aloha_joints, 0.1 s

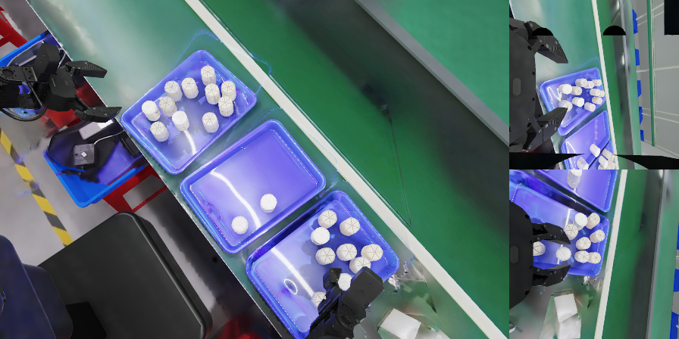R joints -40 -60 38 -94 -82 60 -16, 556 -344 78, 49 13 -86, 26 -97 0, 55. L joints 37 30 49 -150 52 68 -7, 356 365 155, 73 -13 -67, -17 -98 0, 108. Camera 374 -209 1021, 16 23 -96, 82 -58 0
[0.653, 0.525, 0.850, -2.610, 0.913, 1.195, -0.130, 1.00, -0.703, -1.042, 0.658, -1.639, -1.425, 1.054, -0.287, 0.51]

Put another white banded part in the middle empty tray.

[0.653, 0.525, 0.850, -2.610, 0.913, 1.195, -0.130, 1.00, -0.677, -1.026, 0.680, -1.618, -1.384, 1.012, -0.261, 0.52]
